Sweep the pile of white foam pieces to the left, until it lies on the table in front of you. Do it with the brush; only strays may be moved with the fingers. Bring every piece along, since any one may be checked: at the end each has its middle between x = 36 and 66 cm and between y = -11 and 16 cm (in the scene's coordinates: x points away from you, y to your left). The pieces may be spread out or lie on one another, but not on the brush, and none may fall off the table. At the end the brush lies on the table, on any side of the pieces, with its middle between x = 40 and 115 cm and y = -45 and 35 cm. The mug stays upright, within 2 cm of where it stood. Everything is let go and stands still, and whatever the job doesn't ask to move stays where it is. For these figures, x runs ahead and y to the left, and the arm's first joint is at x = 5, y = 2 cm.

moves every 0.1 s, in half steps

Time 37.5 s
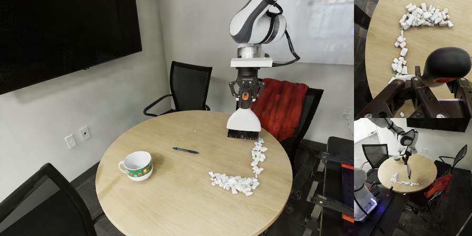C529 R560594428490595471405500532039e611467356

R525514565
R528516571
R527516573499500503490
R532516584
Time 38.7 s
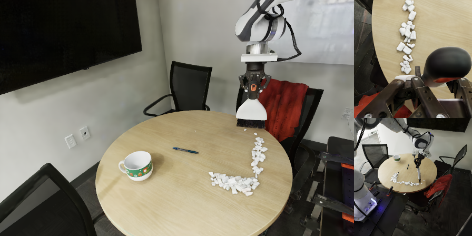C529 R578598457491595471406501534039e608478372

R520514572
R522516576
R521516580
R526516589502500504490
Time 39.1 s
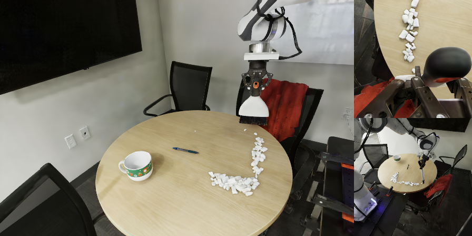C529 R584599466491595470406501534039e608484379

R518516573
R515534570502504504490
R509552568502506504490
R502556563502508504490
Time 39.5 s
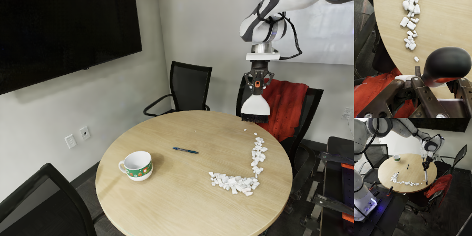C529 R589603475490595471407501537039e609490385

R499562555502506504490
R495564546502506504490
R488552532
R482542524
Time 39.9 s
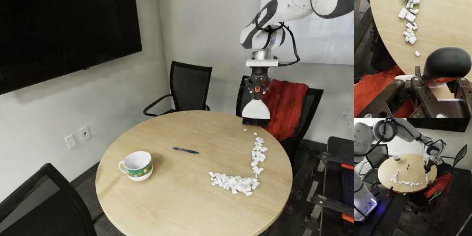C529 R591611479489595470408502540039e609497390

R472524495
R463510473504500505490
R453508445504502505490
R447508419504502505490
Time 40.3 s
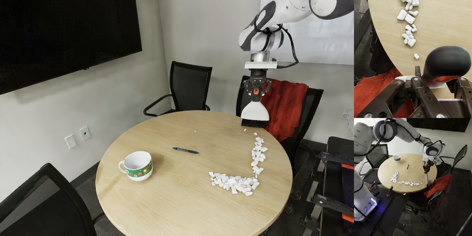C529 R589613477489595470408502539039e608497390

R445508404504502505490
R446506393504508505490
R447502390504512505490
R450500386504516505490
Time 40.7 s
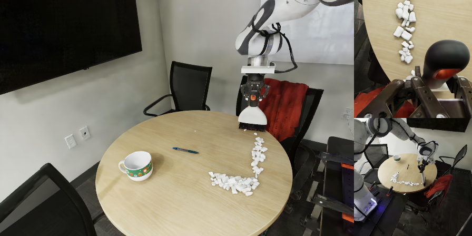C529 R581614464489595471409502541039e605489382

R465496413503512503490
R465494413503514503490
R463494414504518505490
R456494408506520504490
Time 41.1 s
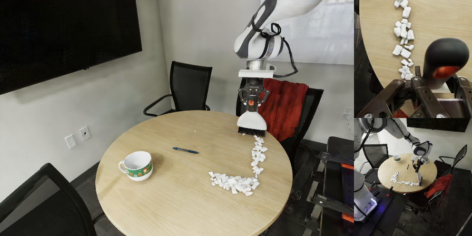C529 R576614454488595470410502544039e604484376

R467494427506516504490
R462492423506516504490
R458492422504518505490
R452492414504520505490
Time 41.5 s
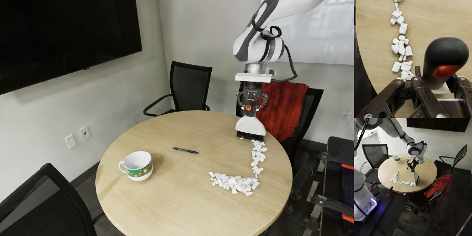C529 R570615444486595471413502550039e603479370

R463492433506516504490
R461492430505516502490
R458490427505518502490
R451490421506520504490
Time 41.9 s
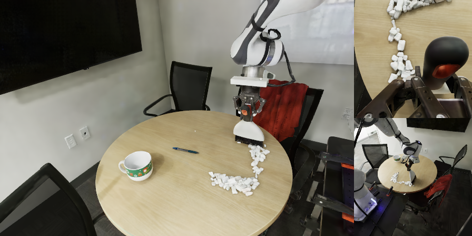C529 R564615434485595472416503555039e603476365

R463490438506516504490
R459490435506518504490
R457490434506520504490
R449492427506520504490
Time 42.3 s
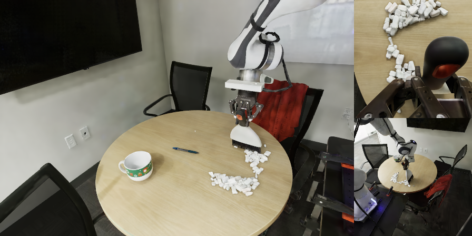C529 R557615425483595474420502560039e603473361

R462492441506516504490
R459492440505516502490
R455490439503518503490
R447490432503522503490
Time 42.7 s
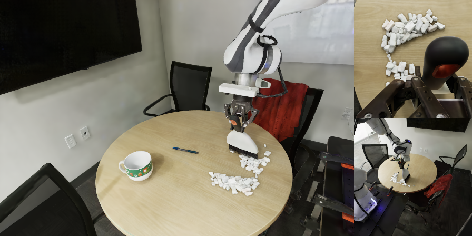C529 R548615415481595475424502565039e602471356

R461492448506518504490
R457492445506518504490
R455492444505518502490
R445492437505520502490
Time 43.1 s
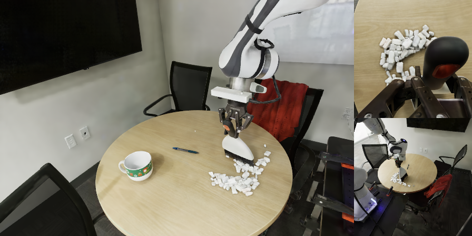C529 R540615406480595476428502570039e601470352

R459492453505516502490
R456494452506516504490
R455494450504516505490
R474476468503514503490
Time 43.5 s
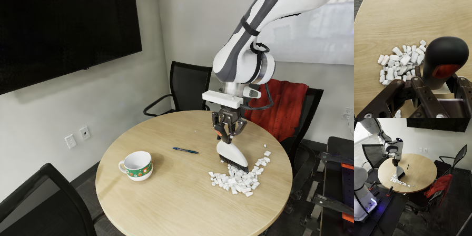C529 R531615399478595477432502573039e600470349

R495458485505512502490
R519422507505508502490
R539394524505506502490
R558376531503504501490
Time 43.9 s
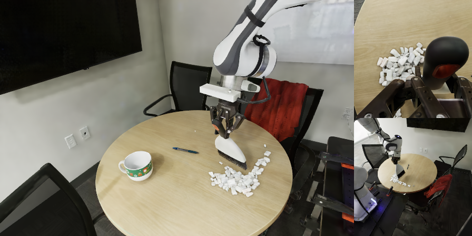C529 R531606401478595480434500575039e604467347

R569368530
R557402514
R541442499
R525478487
